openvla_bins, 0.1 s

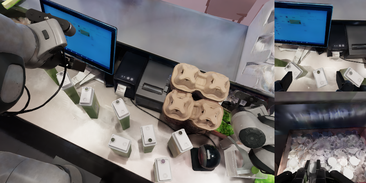R 459 62 914, 30 -23 92, 89 40 -19, 17. L -213 -93 619, 17 1 99, 92 35 -16, 89. Camera 906, 0 -45 -89

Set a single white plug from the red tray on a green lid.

127 127 125 128 128 127 0 128 128 128 128 128 128 255
